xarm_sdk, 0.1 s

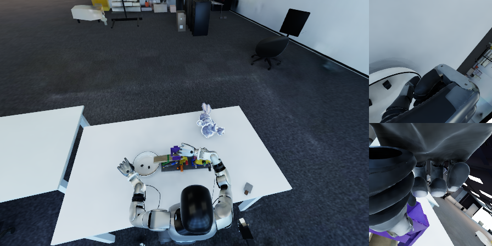R 371 33 177, 50 29 -82, 3 -95 -32, 21, tips 7 -79 134, 6 -113 132, 13 -77 86, 27 -80 86, 39 -82 70. L 357 384 79, 76 14 -63, 42 63 65, 33, tips 7 70 135, 3 116 134, 10 78 86, 25 81 82, 38 84 71. Camera -129 50 1011, 66 -4 -75, -4 -100 2
right.set_servo_cartesian([371.4, 33.1, 177.1, -158.8, -28.9, -9.1])
right.set_gripper_position(212)
right.move_thumb(6.6, -79.4, 133.9)
right.move_index(6.1, -113.4, 132.3)
right.move_middle(13.0, -76.6, 86.4)
right.move_ring(27.5, -79.5, 86.1)
right.move_little(39.4, -82.3, 70.1)
left.set_servo_cartesian([357.4, 384.1, 79.0, 134.2, 25.2, 122.6])
left.set_gripper_position(345)
left.move_thumb(7.1, 69.7, 135.3)
left.move_index(3.2, 116.4, 133.8)
left.move_middle(10.3, 78.0, 85.5)
left.move_ring(24.6, 80.7, 81.6)
left.move_little(38.2, 84.0, 70.9)

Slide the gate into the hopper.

right.set_servo_cartesian([366.7, 12.3, 195.4, -155.3, -26.8, -11.3])
right.set_gripper_position(298)
right.move_thumb(6.0, -77.5, 134.7)
right.move_index(5.8, -115.7, 132.9)
right.move_middle(12.9, -76.6, 86.3)
right.move_ring(27.5, -79.5, 86.3)
left.set_servo_cartesian([357.4, 383.9, 79.0, 134.2, 25.2, 122.5])
left.set_gripper_position(376)
left.move_thumb(7.2, 70.4, 135.1)
left.move_index(3.4, 115.6, 133.7)
left.move_middle(10.2, 78.0, 85.4)
left.move_little(38.2, 84.0, 70.8)
